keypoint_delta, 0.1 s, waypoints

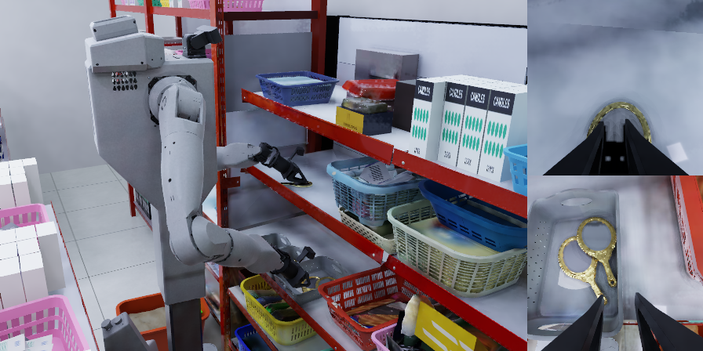R 147 950 1502, 57 70 42, 47 14 -87, 32. L 162 700 1866, 79 60 11, 13 1 -99, 22. Camera 1050, 0 34 94, 100 0 0

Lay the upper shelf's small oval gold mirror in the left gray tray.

R500499501497501503501502495 L513502506496505495496504504
